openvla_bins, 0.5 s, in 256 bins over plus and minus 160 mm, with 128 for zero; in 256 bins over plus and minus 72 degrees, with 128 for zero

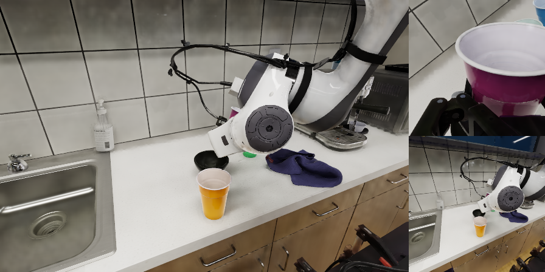R 101 -16 651, 2 -2 100, 92 39 -1, 73. Camera 451, -1 -90 -43

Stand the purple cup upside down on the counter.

72 127 117 125 124 149 214
